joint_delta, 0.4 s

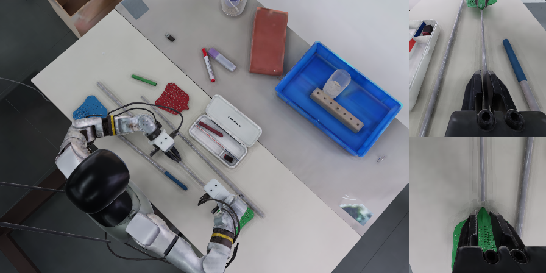R joints -19 -83 32 -15 13 19 62, 206 -234 34, 1 22 -98, 100 -9 -1, 17. L joints -28 34 -42 3 -15 8 -54, 220 -25 23, -5 -88 -48, -100 6 0, 6. Camera 65 -269 1431, 19 16 -97, 65 -76 1

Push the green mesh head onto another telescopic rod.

R495508504485498524497485 L500500500500500500500495
